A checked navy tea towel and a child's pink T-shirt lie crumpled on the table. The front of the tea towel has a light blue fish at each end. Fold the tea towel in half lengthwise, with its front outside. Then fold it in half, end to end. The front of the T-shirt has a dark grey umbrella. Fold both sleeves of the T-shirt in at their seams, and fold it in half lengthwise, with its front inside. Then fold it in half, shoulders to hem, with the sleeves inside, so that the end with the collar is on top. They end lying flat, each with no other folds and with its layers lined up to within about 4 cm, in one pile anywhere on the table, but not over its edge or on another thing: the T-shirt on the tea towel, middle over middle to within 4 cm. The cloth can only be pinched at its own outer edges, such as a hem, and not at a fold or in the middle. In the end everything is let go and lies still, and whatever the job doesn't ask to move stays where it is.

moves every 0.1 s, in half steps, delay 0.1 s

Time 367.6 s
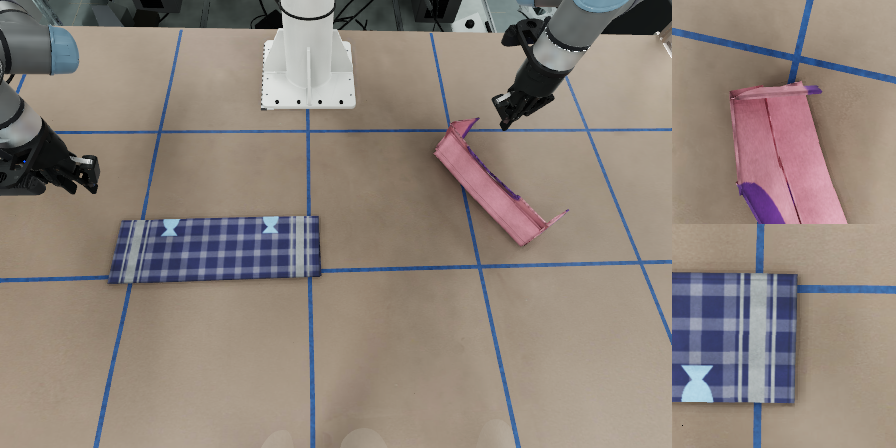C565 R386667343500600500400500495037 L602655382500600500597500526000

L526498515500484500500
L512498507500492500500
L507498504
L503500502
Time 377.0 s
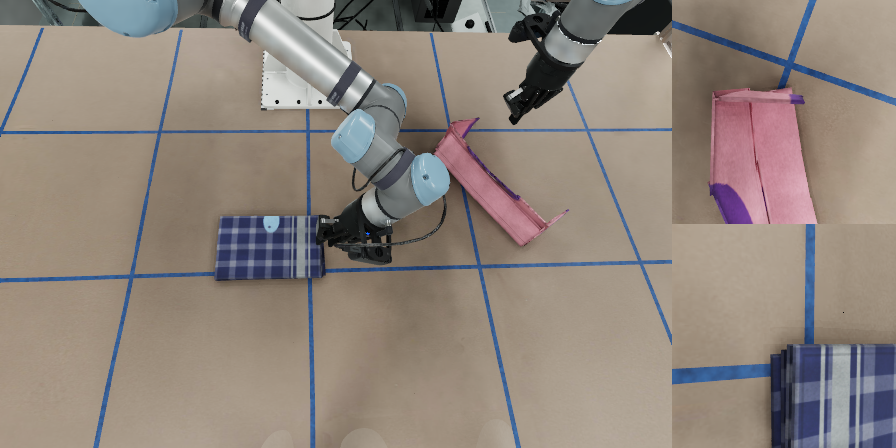C565 R505694329449586498414449496029 L606655385500600500594500534000

hold
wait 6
R495486501501500498500 L495512509
R492470502500500496500 L490526520
R470440503501500487500 L478560545
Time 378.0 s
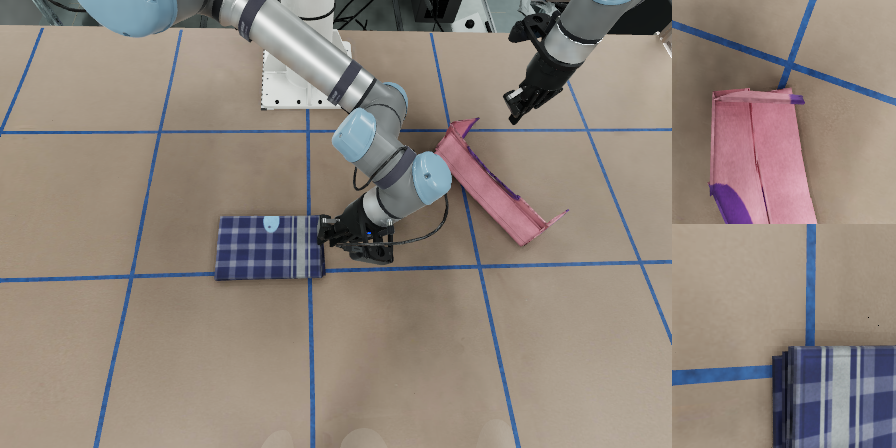C565 R506692328450586498414450496029 L606655386500600500594500534000

R451412508501500479500 L469590568
R414400516502500469507 L466614575
R381394524502500462507 L467628578
R349400533502500457507 L474628562
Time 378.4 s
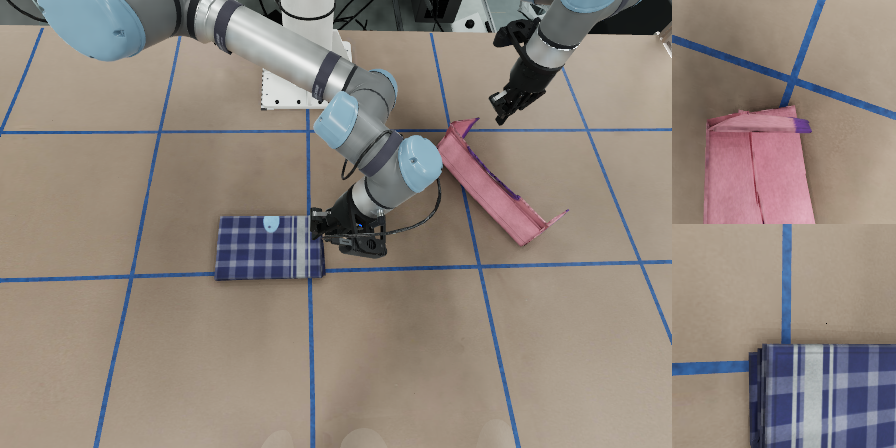C565 R502684328457590498410457495029 L602664392500600500594500534000

R327406538502500454507 L481622547
R315410543503500453500 L479600543
R310412544503500453500 L474580543
R309414546501500452500 L460554551
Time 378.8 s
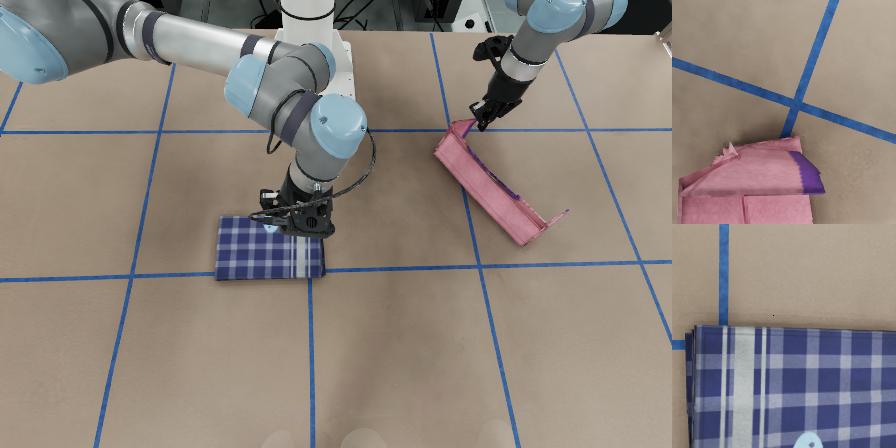C565 R483672332474597499404474495037 L599678398500600500594500534000

R310414544501500452500 L449534558
R312414545502500450500 L436518555
R312414545502500450500 L427508552
R313414544502500450500 L426498530
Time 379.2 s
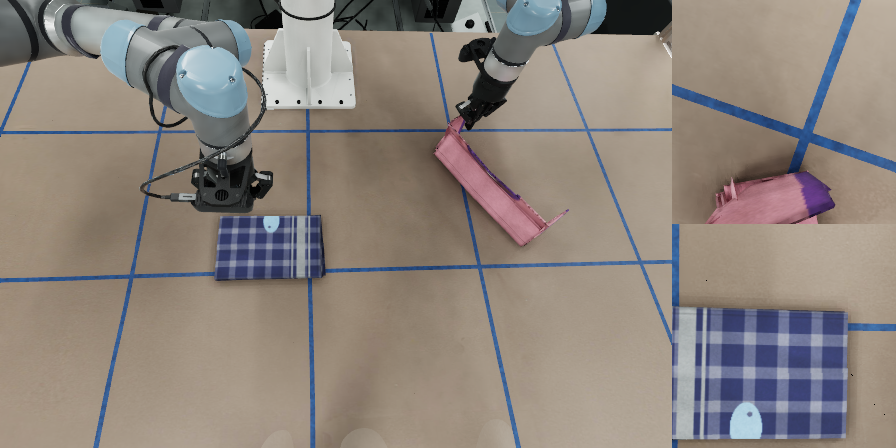C565 R460662337494600499400494495037 L594684405500600500594500534000

R314414545502500450500 L429494513
R320416543503500453500 L441492485
R325420542502500454500 L452490464
R354432536502500462500 L453494446
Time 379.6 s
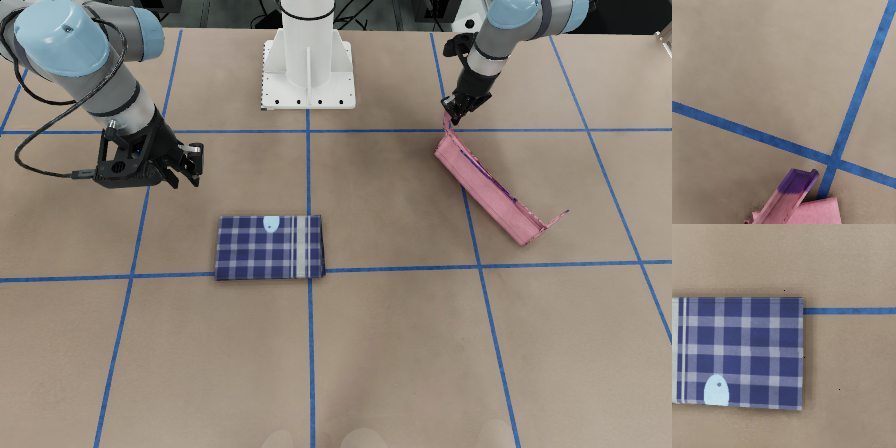C565 R438653341515599500401515496037 L586683407500600500594500534000

R384446530501500468500 L450498435
R421464522501500479500 L445508432
R453478516501500487500 L436516431
R474488508501500494500 L434522432
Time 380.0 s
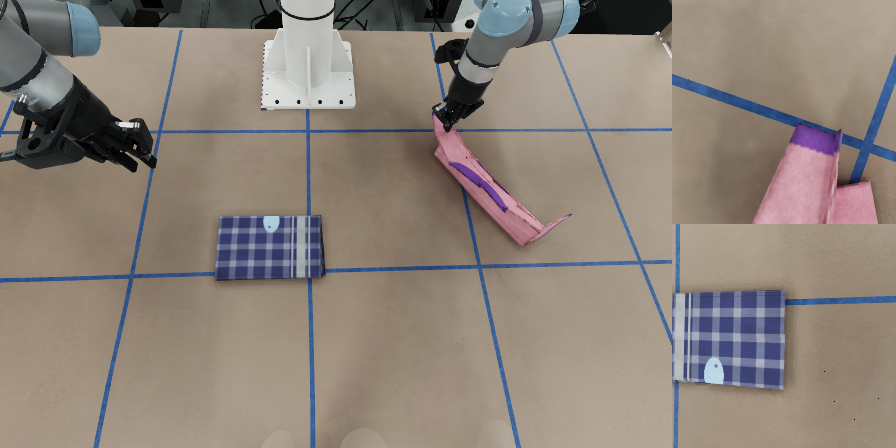C565 R423646345528596501404528496037 L580683400500600500594500534000

R488494504 L434526432
R495498501 L442492425500500500537
L452458420500500500537
L483418404500500500537
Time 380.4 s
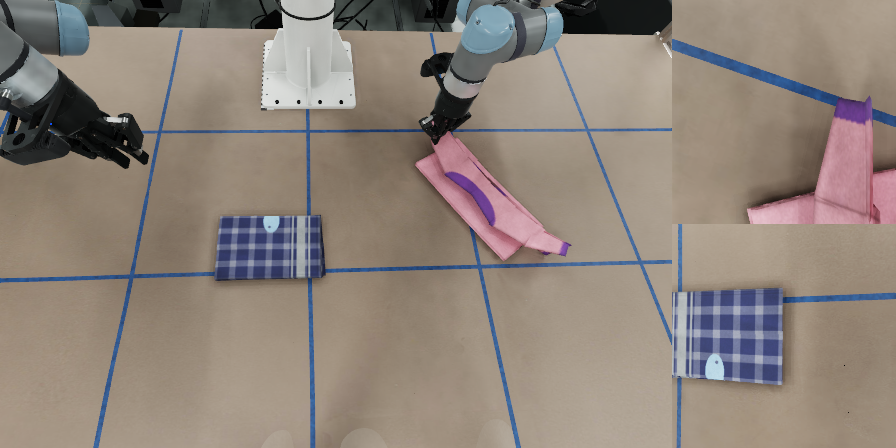C565 R421644345530595501405530496037 L572685392500600500594500534000

L509390389500500500537
L540382375500500500528
L564382366499500502513
L567402381
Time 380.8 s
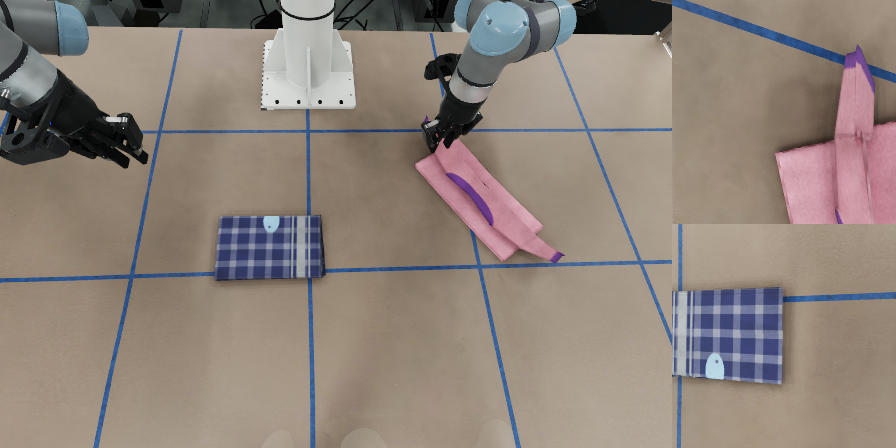C565 R420644345530595501405531496037 L572674379500600500594500534037

L563422400
L544448431
L529470456
L516484477
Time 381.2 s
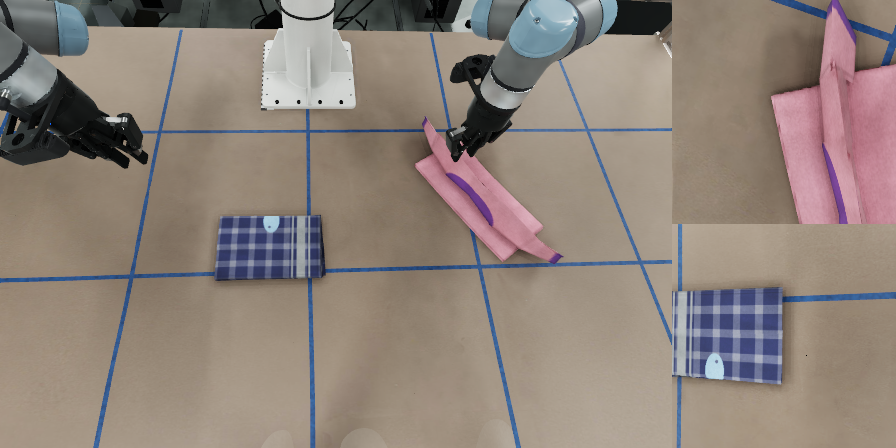C565 R420644345530595501405530496037 L579664367499600500594501534037

L507492488
L504498493
L502500497
hold
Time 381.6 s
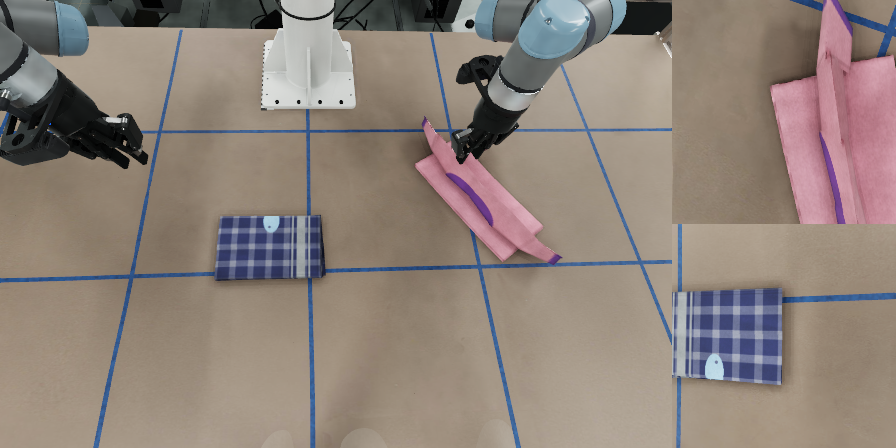C565 R420645345530595501405530496037 L580662365499600500594501534037

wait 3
L496514507
L490528513
L479566527
L470602542
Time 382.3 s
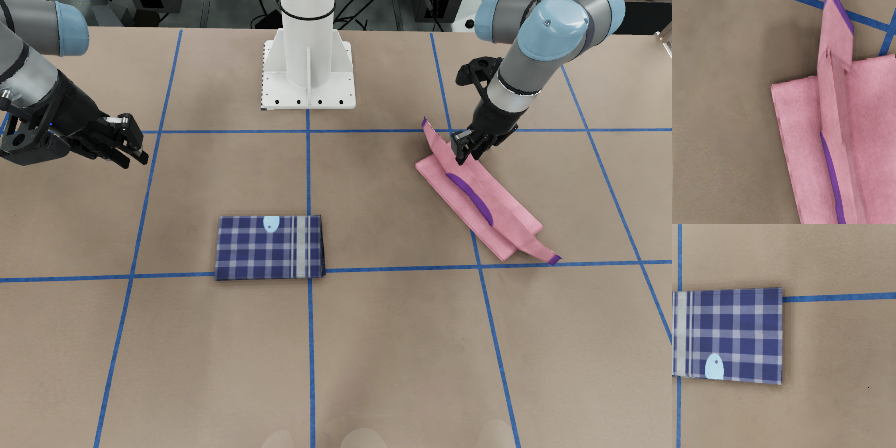C565 R420645345530595501405530496037 L580663365499600500594501534037

L467628550
L469644556
L485636556
L502622555
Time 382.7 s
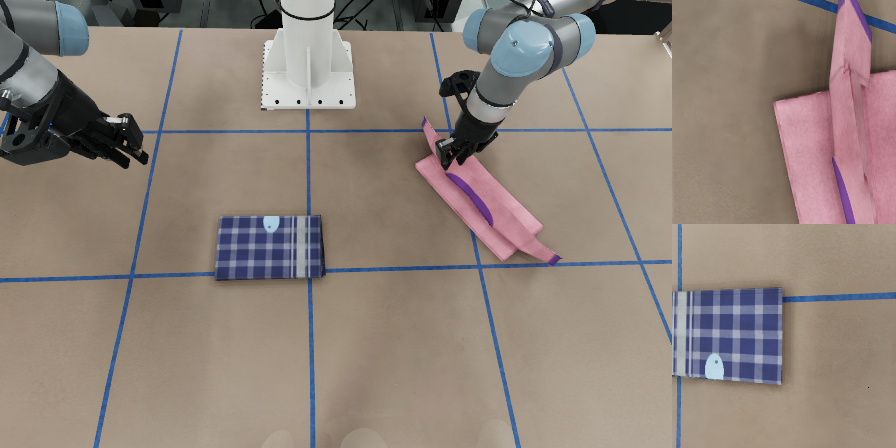C565 R420645345530595501405530496037 L576677370499600500594501534037

L525592555
L543564556
L558540558
L567524559
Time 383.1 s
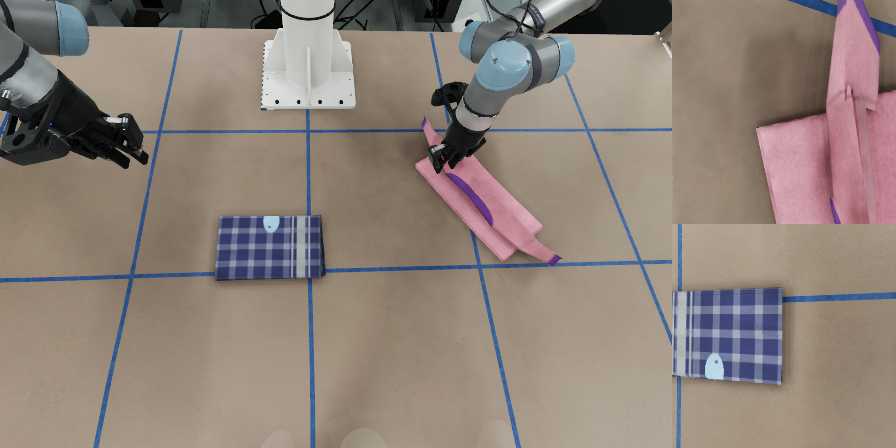C565 R420645345530595501405530496037 L578689376499600500594501534037

L569510560
L569500560
L560476552
L549454546
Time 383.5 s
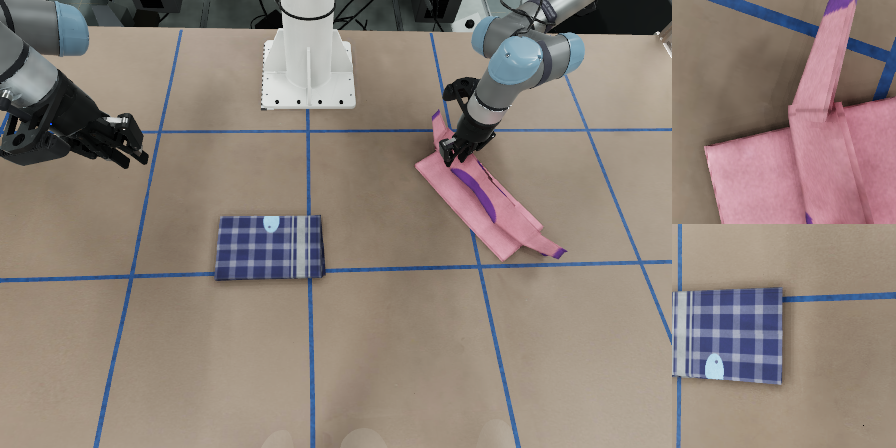C565 R420645345530595501405530496037 L587691383500600500594501535037

L534424537
L520402529
L514406520
L508416514
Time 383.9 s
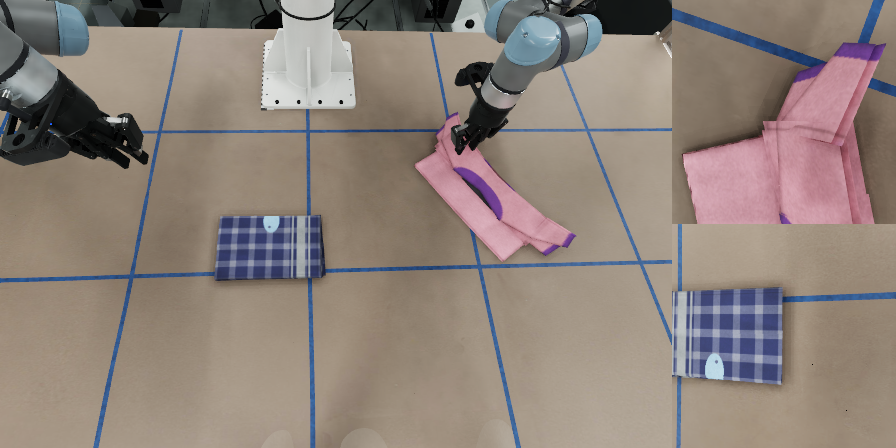C565 R420645345530595501405530496037 L591684388499600500594501534037

L504440509
L501462505
L501478503
L501488503
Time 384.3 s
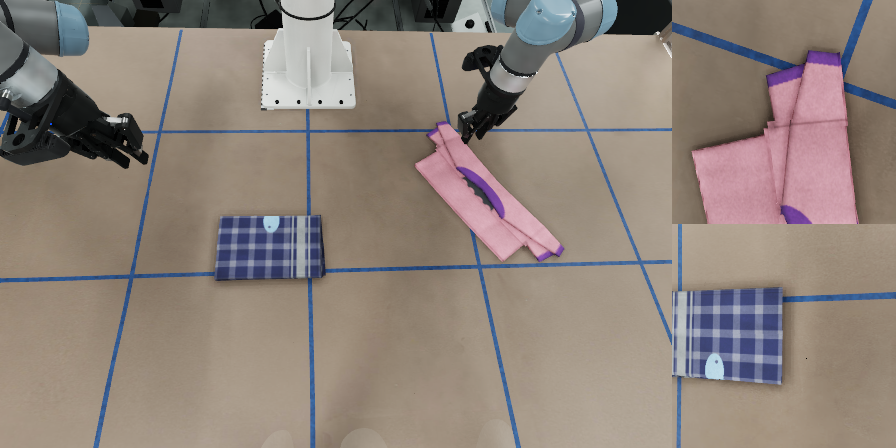C565 R420645345530595501405530496037 L592676389499600500594501534037

L501494503
hold
hold
hold
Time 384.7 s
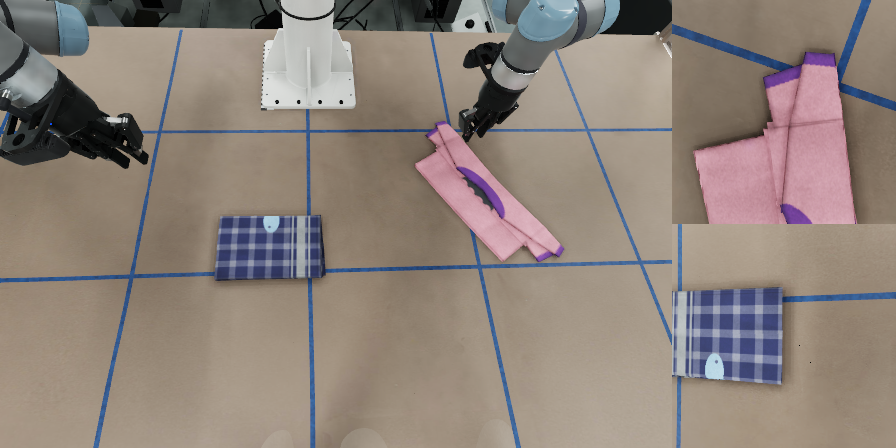C565 R420645345530595501405530496037 L592675389499600500594501534037

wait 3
L495516509
L492532516501502498500
L483568536501506498500
L476600556501508498500
L473620561501510498500
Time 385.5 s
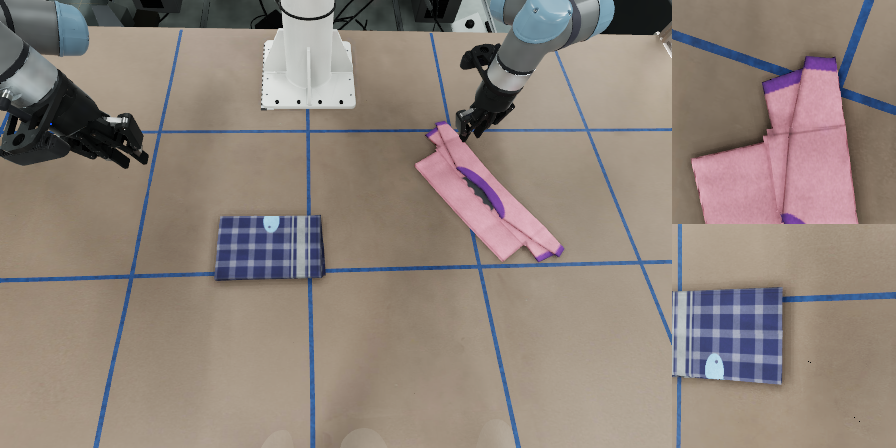C565 R420645345530595501405530496037 L591678391500600500594500534037

L473628563501510498500
L480616549501508498500
L485600533
L491576518
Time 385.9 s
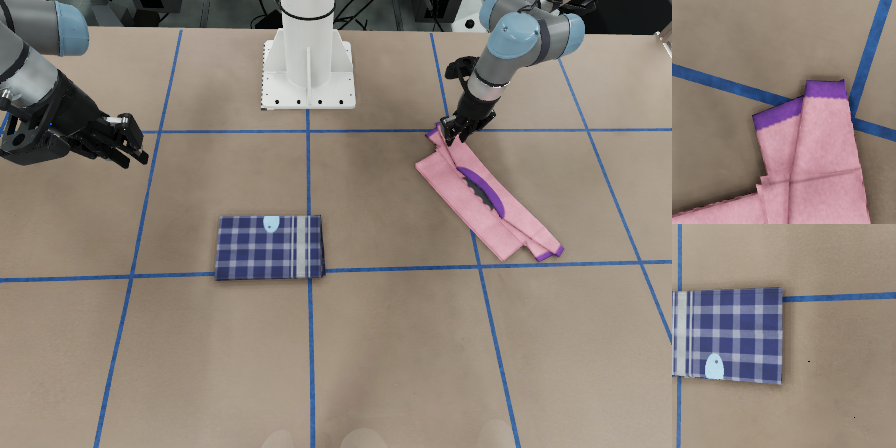C565 R420645345530595501405530496037 L588692398500600500595500530037

L495556509
L498536503500500500463
L499522502500500500463
L497512501500500500463
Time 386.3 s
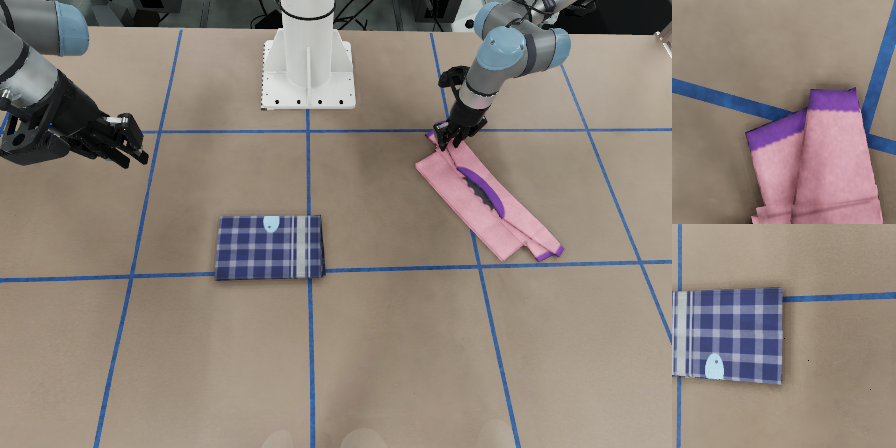C565 R420645345530595501405530496037 L587700400501600500596499529037

L498506499
L498504499500500500472
L504502500500500500485
L502502501500500500485
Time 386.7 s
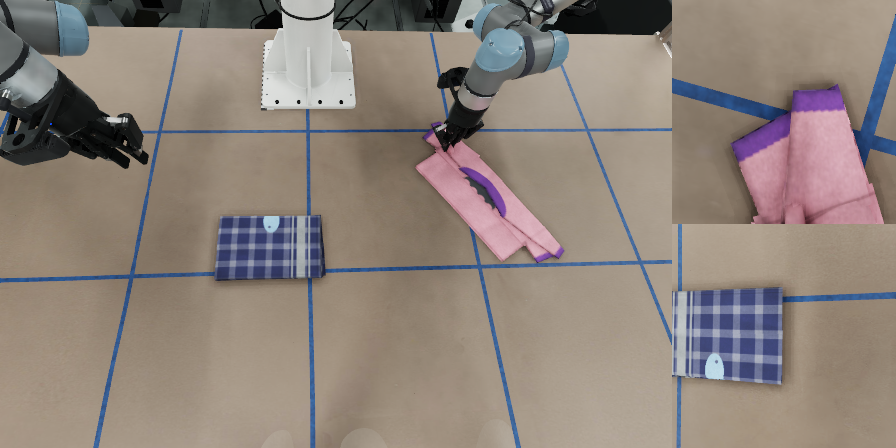C565 R420645345530595501405530496037 L587700400500600500596500529015

L502502501500500500485
hold
hold
hold
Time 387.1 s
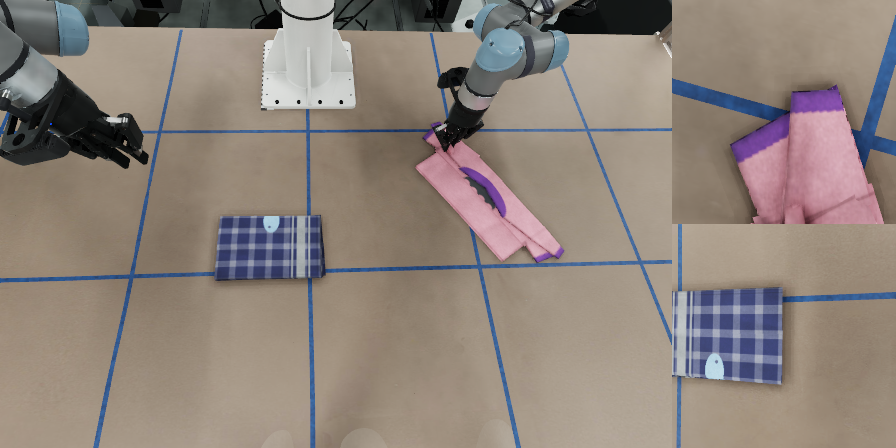C565 R420645345530595501405530496037 L587700400500600500596500529015

hold
hold
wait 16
L499490497
L496478495
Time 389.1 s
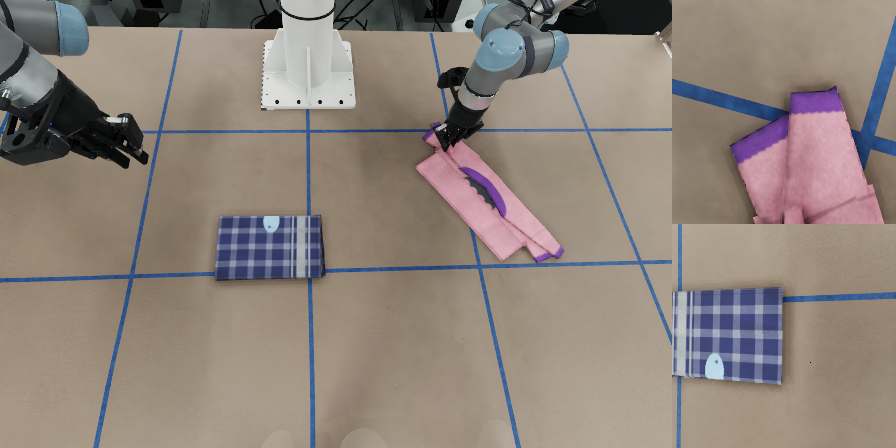C565 R420645345530595501405530496037 L587700400500600500596500529015

L487450490
L479422485
L468400479
L460386474
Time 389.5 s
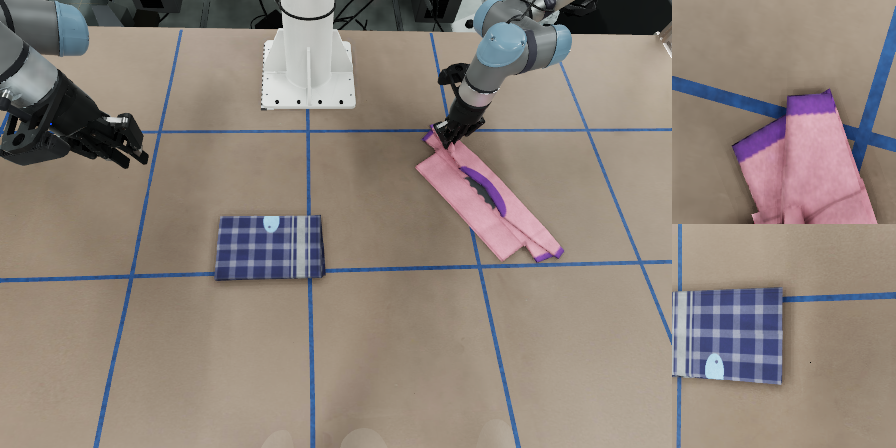C565 R420645345530595501405530496037 L586696399500600500596500529015

L451382468
L442384465
L437388462
L433392460
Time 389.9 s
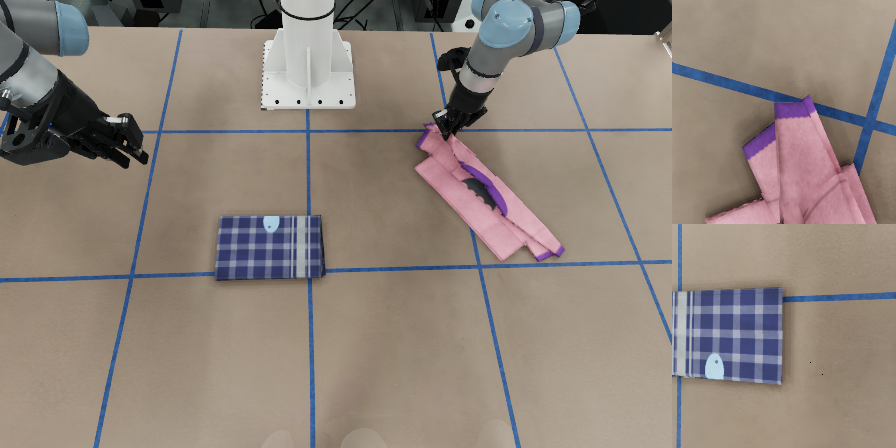C565 R420645345530595501405530496037 L580682396500600500596500529014

L435392461
L438392463
L447388468
L455386473
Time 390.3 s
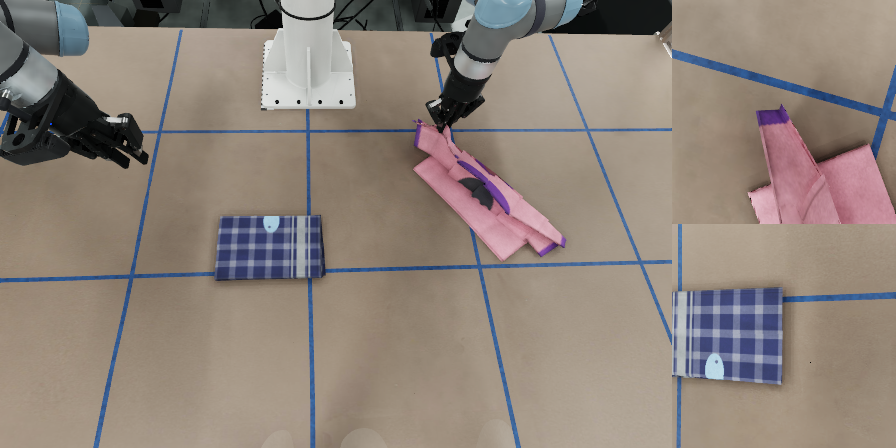C565 R420645345530595501405530496037 L573670391500600500596500529014

L472386476498506499490
L487386478498512499490
L533394476500538500490
L574402474500560500490
